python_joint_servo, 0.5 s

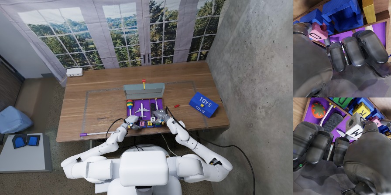R joints -66 -55 -22 -146 -41 -32 39, 406 -70 122, -2 24 -97, -100 -6 1, 34, tips -46 -145 242, -43 -188 242, -15 -141 140, 8 -146 132, 23 -149 128. L joints 52 55 52 -133 25 37 -1, 399 35 44, 3 -38 -93, 100 7 0, 33, tips -63 139 232, -63 182 232, -27 144 136, -6 144 133, 13 147 129. Camera -112 -8 1353, 51 0 -86, 0 -100 0
right.servo_j([-1.155, -0.961, -0.380, -2.550, -0.709, -0.559, 0.686])
right.gripper.move(0.034)
right.move_thumb(-0.046, -0.145, 0.242)
right.move_index(-0.043, -0.188, 0.242)
right.move_middle(-0.015, -0.141, 0.140)
right.move_ring(0.008, -0.146, 0.132)
right.move_little(0.023, -0.149, 0.128)
left.servo_j([0.912, 0.960, 0.913, -2.323, 0.445, 0.648, -0.011])
left.gripper.move(0.033)
left.move_thumb(-0.063, 0.139, 0.232)
left.move_index(-0.063, 0.182, 0.232)
left.move_middle(-0.027, 0.144, 0.136)
left.move_ring(-0.006, 0.144, 0.133)
left.move_little(0.013, 0.147, 0.129)

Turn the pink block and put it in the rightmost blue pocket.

right.servo_j([-1.155, -0.961, -0.379, -2.551, -0.708, -0.557, 0.686])
right.gripper.move(0.000)
left.servo_j([0.910, 0.987, 0.880, -2.397, 0.430, 0.691, -0.051])
left.gripper.move(0.000)
